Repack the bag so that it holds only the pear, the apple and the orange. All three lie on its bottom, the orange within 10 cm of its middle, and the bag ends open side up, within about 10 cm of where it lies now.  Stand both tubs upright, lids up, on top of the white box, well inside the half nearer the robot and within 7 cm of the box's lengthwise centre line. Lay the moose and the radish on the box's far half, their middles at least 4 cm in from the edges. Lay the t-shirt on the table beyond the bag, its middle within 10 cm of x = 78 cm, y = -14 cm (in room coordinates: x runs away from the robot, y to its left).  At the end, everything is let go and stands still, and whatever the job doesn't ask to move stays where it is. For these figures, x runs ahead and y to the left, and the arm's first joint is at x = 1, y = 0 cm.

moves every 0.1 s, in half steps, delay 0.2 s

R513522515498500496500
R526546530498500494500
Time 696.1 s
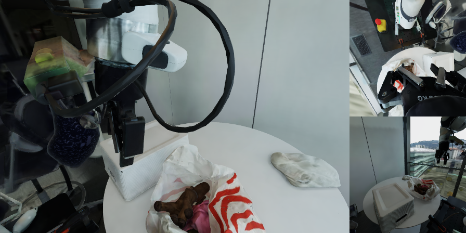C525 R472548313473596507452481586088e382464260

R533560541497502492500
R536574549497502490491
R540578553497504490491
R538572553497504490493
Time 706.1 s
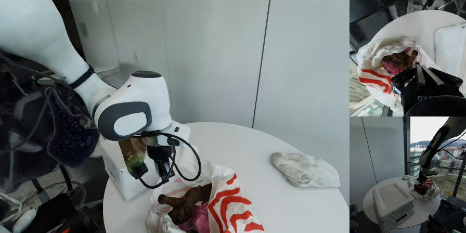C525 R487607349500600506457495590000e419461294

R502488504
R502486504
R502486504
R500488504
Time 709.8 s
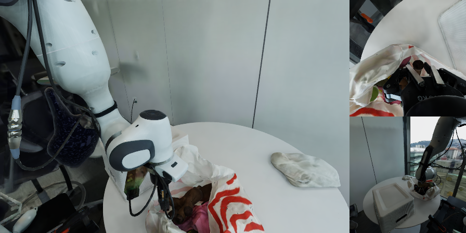C525 R484634350498600502490497599052e435473313

R519538508
R517536507
R518530505
R518524505
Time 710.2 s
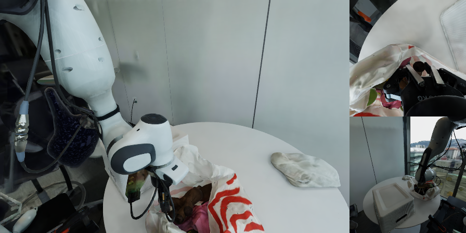C525 R485637351498600502490498600052e437475315

R518522505
R518520503
R518520503
R514518501
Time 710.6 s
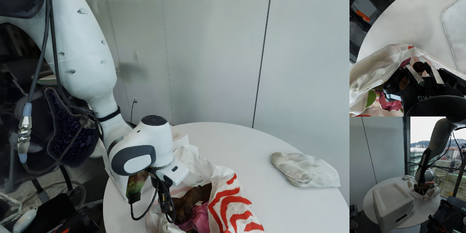C525 R485638351498600502490497599052e438476316

R510514501500498498460
R506508500500498500460
R504504500500500500460
R500498500500500500461
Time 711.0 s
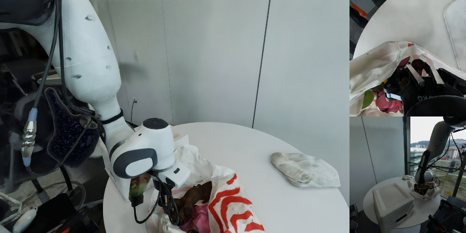C525 R487640351500600503489497599043e440478316

R496498502500500500470
R494500502500500500475
R494500502500500500475
R494500500500500500475
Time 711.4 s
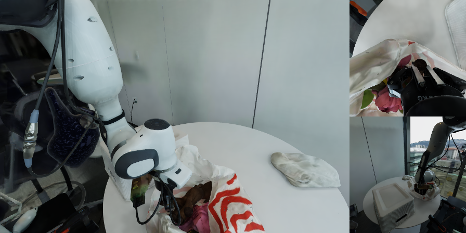C525 R488640351500600504489496599025e441478317

R494498500
R494498500
R494498500
R496498498
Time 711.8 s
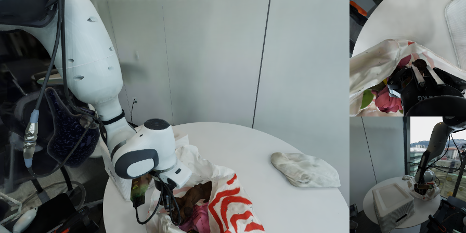C525 R487640352500600504489496599025e441478317

R498498498
R498498498
hold
hold
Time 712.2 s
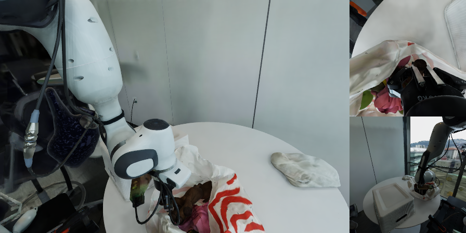C525 R487640352500600504489496599025e441478317

hold
hold
hold
hold
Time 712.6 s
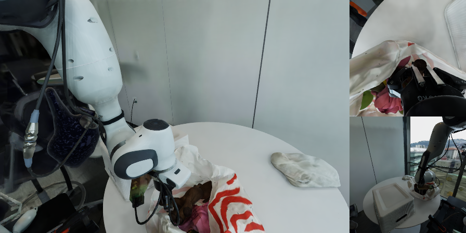C525 R487641352500600504489496599025e441478317

hold
hold
hold
hold
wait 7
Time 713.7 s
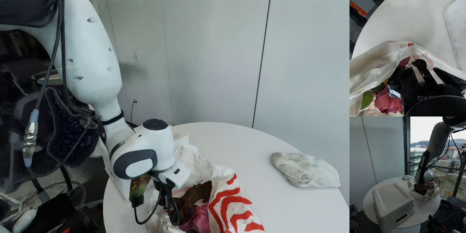C525 R487640352500600504489496599025e441478317

hold
hold
hold
hold
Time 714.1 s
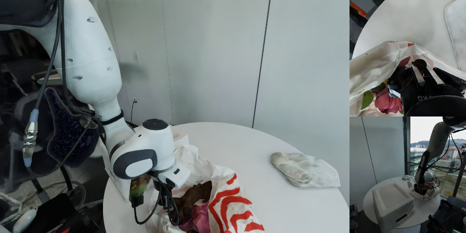C525 R487640351500600504489496599024e441478317

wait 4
R500468500
R500436500
R498406500
R492386501500498504490
